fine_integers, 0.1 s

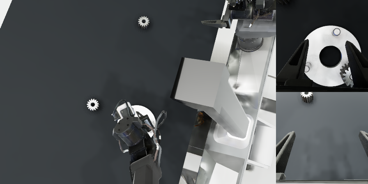R 144 -337 126, 89 -2 -46, -2 -100 1, 94. L 291 84 73, 40 -42 -81, -72 -69 0, 53. Camera 249 129 905, 5 -16 -99, -96 -29 0
14426,-33695,12645,26724,-210,16156,9360,29121,8400,7274,25579,-10986,8237,5264

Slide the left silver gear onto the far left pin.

14426,-33695,12644,26724,-210,16156,9360,35799,7864,6969,26553,-9379,8531,5828
